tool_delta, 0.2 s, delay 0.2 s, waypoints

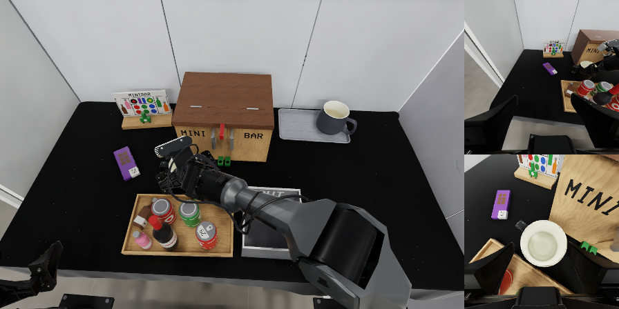R -130 552 334, -32 76 56, 86 -1 51, 97. L -365 440 95, -6 53 85, 100 -2 8, 99. Camera 638, 0 82 57, 100 0 0

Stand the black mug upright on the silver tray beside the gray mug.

R500504523499502503501 L500500500
